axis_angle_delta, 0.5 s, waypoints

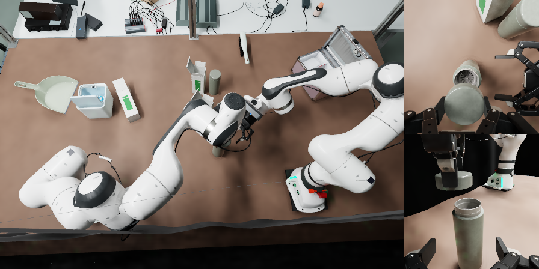R 215 -153 127, -59 75 -30, 78 62 0, 90. L 162 -118 212, 0 1 -100, 59 -81 -1, 61. Camera -217 7 1226, 38 -2 -93, -5 -100 1

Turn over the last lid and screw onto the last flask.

right position: -1.8 2.5 -1.3; rotation: 0.96 -0.16 -0.23 0.2
left position: 1.2 0.9 -1.5; rotation: 0.00 -0.97 0.24 0.2; gripper: 2.0
